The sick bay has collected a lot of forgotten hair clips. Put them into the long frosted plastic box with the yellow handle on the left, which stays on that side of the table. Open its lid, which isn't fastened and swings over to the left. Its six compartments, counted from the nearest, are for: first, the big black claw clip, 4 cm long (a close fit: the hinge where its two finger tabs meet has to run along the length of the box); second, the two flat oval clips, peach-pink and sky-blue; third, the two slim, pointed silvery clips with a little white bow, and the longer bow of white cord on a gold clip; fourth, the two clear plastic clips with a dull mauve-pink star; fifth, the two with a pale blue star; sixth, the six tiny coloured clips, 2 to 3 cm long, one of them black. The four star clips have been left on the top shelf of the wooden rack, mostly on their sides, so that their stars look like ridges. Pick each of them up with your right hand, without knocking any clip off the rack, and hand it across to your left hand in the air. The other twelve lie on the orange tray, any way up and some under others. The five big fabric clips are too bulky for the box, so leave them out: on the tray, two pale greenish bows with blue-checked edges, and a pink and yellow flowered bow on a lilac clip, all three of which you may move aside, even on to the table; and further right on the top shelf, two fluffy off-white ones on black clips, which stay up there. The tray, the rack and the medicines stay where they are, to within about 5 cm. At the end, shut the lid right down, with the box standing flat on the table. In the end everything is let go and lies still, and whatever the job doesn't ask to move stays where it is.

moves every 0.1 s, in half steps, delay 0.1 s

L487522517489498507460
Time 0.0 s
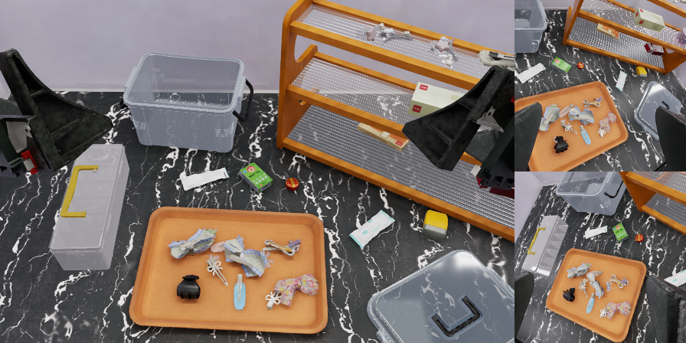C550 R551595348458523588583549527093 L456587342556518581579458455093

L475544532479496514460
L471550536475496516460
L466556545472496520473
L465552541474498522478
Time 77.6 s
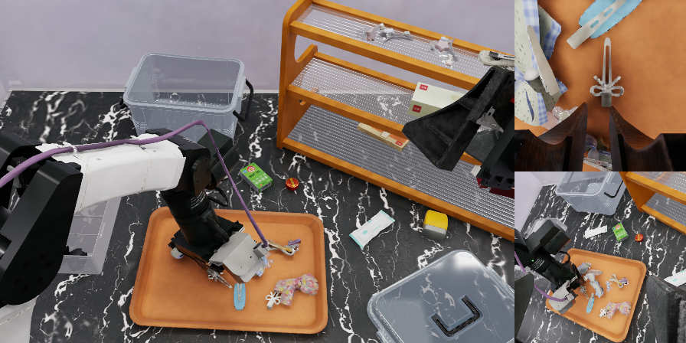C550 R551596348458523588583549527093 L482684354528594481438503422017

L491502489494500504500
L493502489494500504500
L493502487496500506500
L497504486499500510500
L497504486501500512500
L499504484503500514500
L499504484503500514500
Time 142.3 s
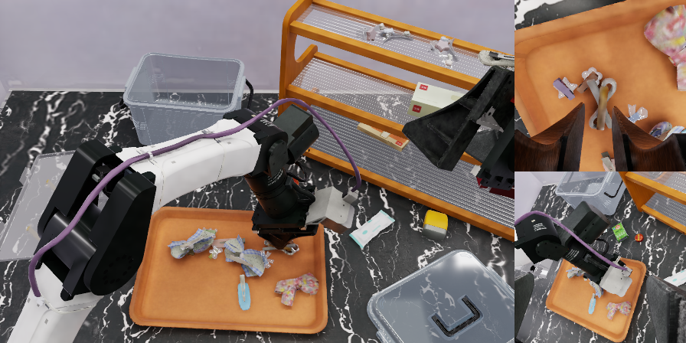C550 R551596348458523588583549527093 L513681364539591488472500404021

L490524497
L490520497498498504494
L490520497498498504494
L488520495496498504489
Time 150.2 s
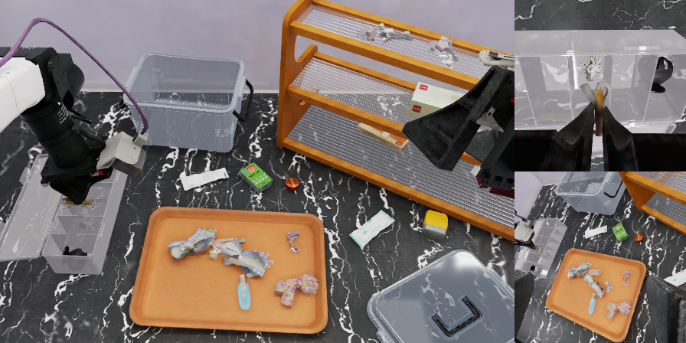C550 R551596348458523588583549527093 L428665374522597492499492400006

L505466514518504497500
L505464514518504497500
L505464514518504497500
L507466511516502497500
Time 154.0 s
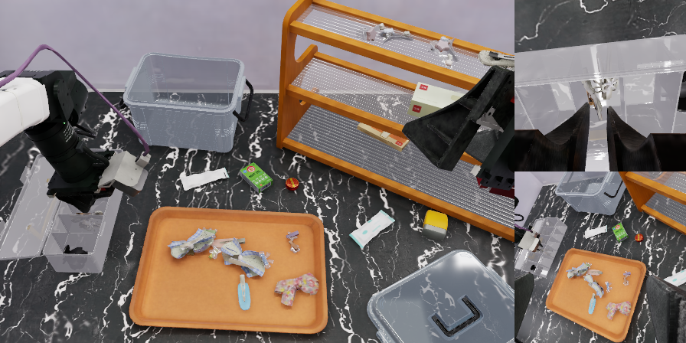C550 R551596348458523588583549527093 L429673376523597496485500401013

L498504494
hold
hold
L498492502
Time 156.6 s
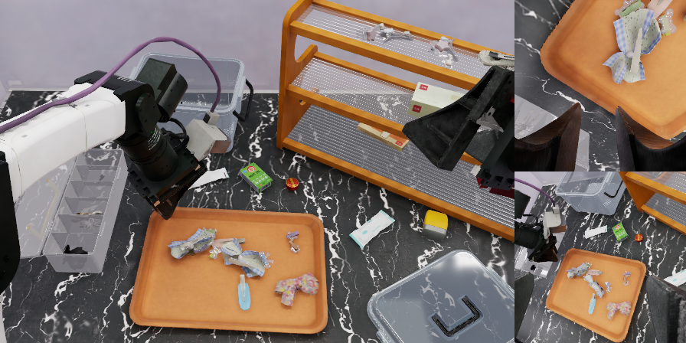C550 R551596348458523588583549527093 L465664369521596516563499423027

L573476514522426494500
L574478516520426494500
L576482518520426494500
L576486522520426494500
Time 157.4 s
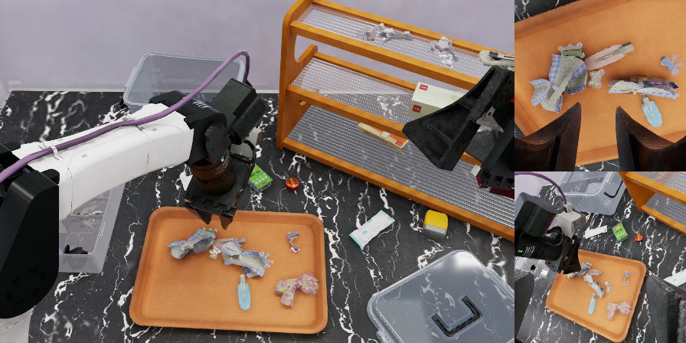C550 R551596348458523588583549527093 L487666364508595529595501468027

L576490520522426494500
L571494514520426496500
L569494510520426496500
L567492513518428497500
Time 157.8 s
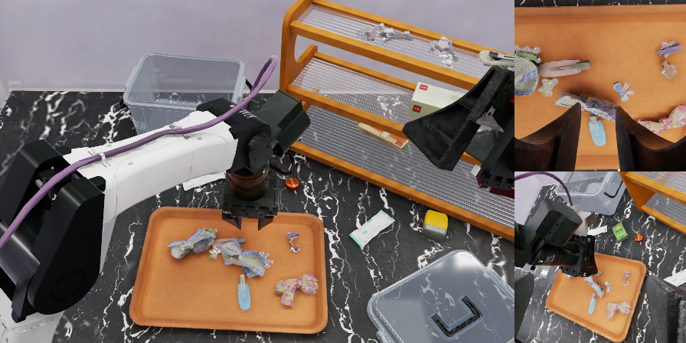C550 R551596348458523588583549527093 L499668364501594534600500496027

L559492511518432499500
L539488511516444499500
L529486510516452501500
L521484508516458503500
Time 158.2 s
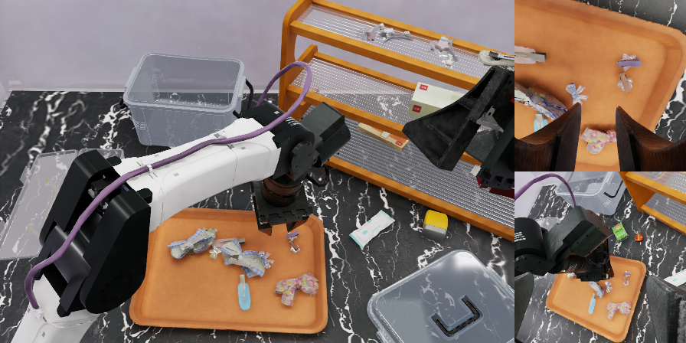C550 R551596348458523588583549527093 L510671363493594534597499524027

L523482514518462503500
L519484513516470503500
L515486509514474503500
L513484509514476503500
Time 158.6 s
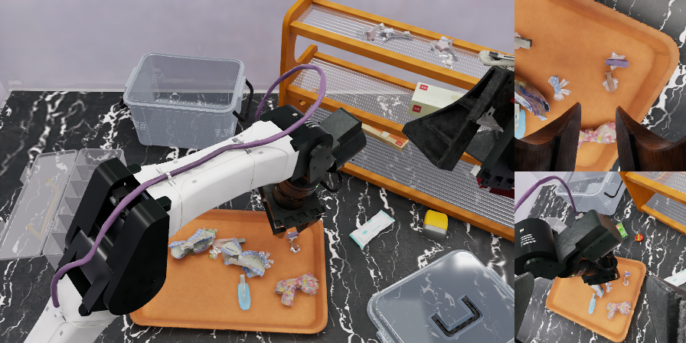C550 R551596348458523588583549527093 L514672363489593534593498536027

L513482513516476503500
L515482511516478503500
L513484509516480505500
L507482509514484505500
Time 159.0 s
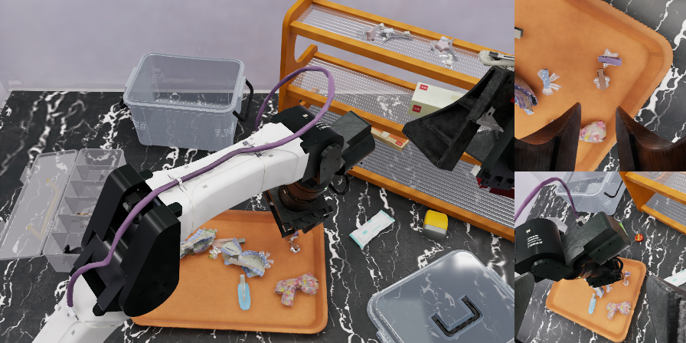C550 R551596348458523588583549527093 L517672363487593533590497543027

L501480512514488505500
L495480512514490505500
L495478514516492505500
L497478516516494503500
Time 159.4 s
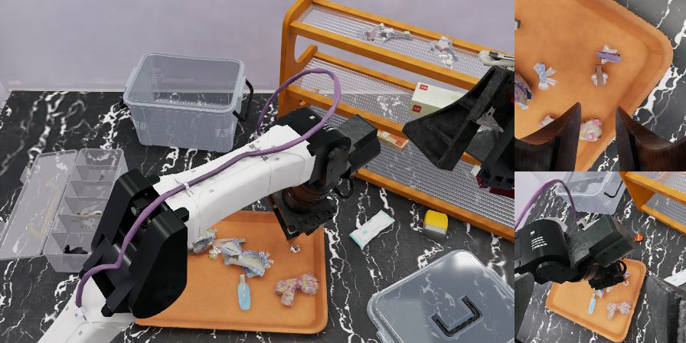C550 R551596348458523588583549527093 L517672362485593533589498545027

L497478516516494503500
L499480514514496503500
L501480512512496501500
L501482510508498501500
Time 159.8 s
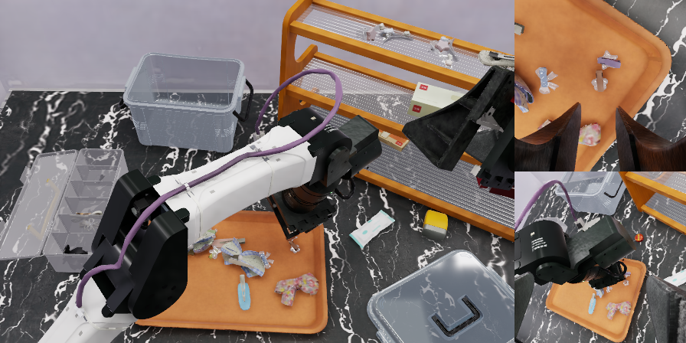C550 R551596348458523588583549527093 L517672363483592536588498547027

L500486506
L498492502
hold
L498506496
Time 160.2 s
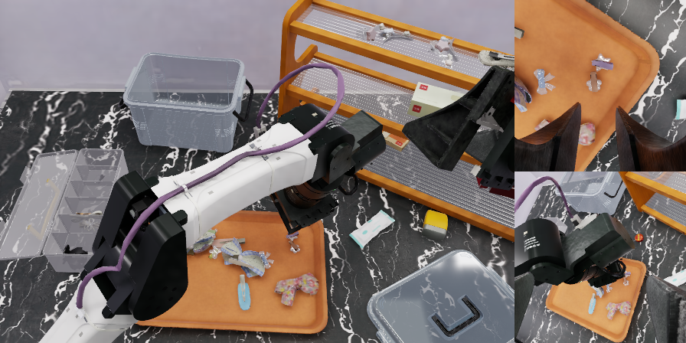C550 R551596348458523588583549527093 L517669365483590539588496548027

L500506498
L500506498
L502506500
L502506500
L502504500
L502506500
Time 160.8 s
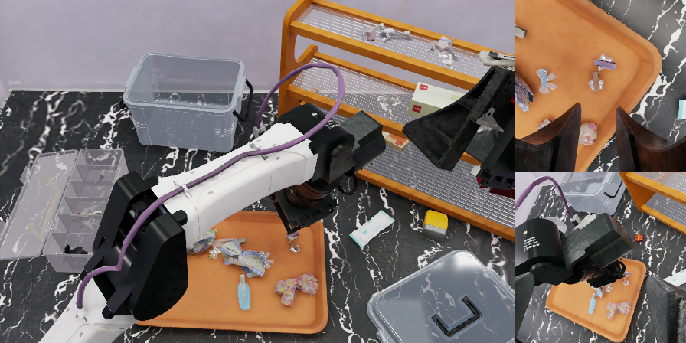C550 R551596348458523588583549527093 L517669364482590539588497548027

L500506498
L500506498
L500504498
L502504498
L500528498496502502500
L498548498492502505500
L498552498492502505500
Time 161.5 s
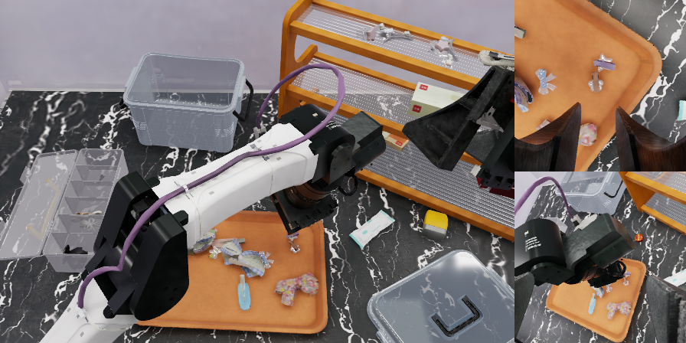C550 R551596348458523588583549527093 L517670364482590539588497548027

L498556496492502505500
L502550494494502504500
L504536496
L504532498
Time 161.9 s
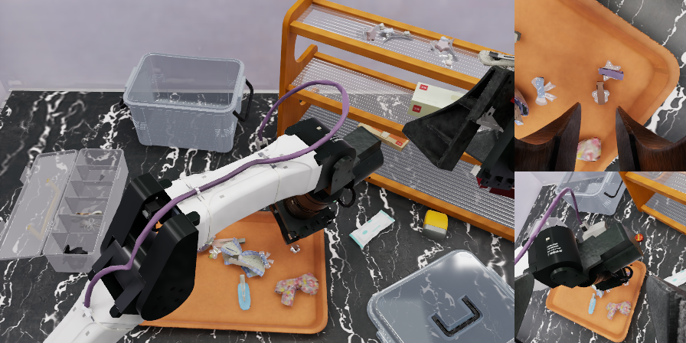C550 R551596348458523588583549527093 L516677364479591536588501548027

L502530498
L502530498
L504522500
L504516500
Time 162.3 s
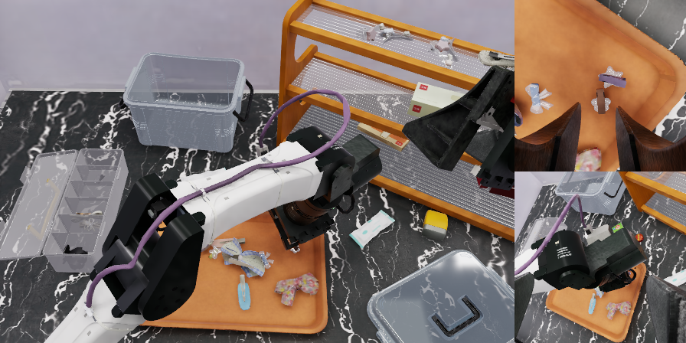C550 R551596348458523588583549527093 L516681364479591536588502548027

L502510500
L500514498
L500518496
L500522496
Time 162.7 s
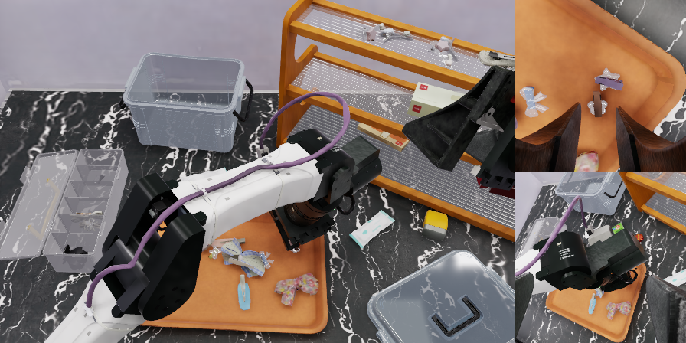C550 R551596348458523588583549527093 L516682364479591536588501548027

L500522498
L502516498
L500514498
L500512496498502498494
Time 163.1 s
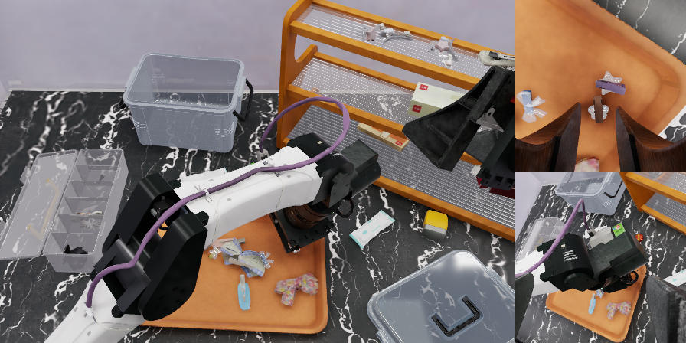C550 R551596348458523588583549527093 L516683364479591536588501548027

L500510498498502498494
L500512496498502498489
L497512492496502500489
L497510492496502502489
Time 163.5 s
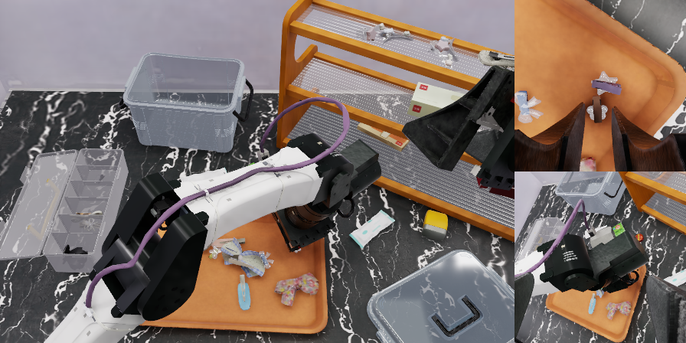C550 R551596348458523588583549527093 L517684365480591537588500548016

L497510492496502502491
L497510492496502502494
L496510494496500502495
L496510494496500502504
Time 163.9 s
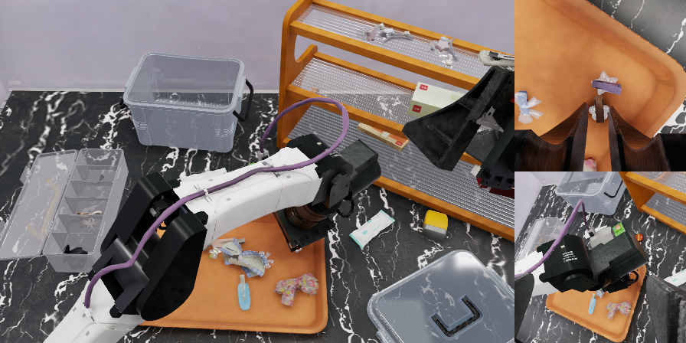C550 R551596348458523588583549527093 L517684365480591537588500548016

L496510494
L496510494
L496510494
L498510494
L498510494
L498510494
L496510494
L496510494
L496510494
L498510494
L498510494
L498510494
L496494494
L496476494
L494440496500502498500
L494404498504502494500
L467380519507506493500
L441356539513510491500
